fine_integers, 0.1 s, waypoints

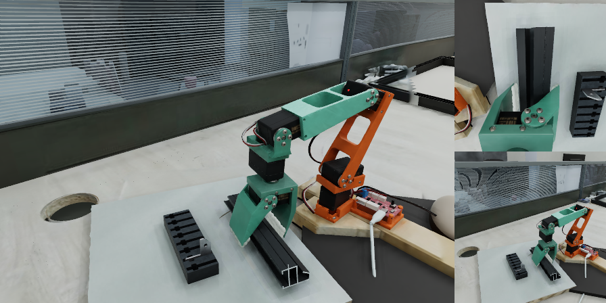R 86 75 42, 2 -2 -100, 83 56 1, 41. Camera 53 400 298, 21 -88 -42, -97 -23 -1
8649,7513,4230,14579,27561,-106,4084

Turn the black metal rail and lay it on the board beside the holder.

8641,8272,4998,15481,27017,77,0
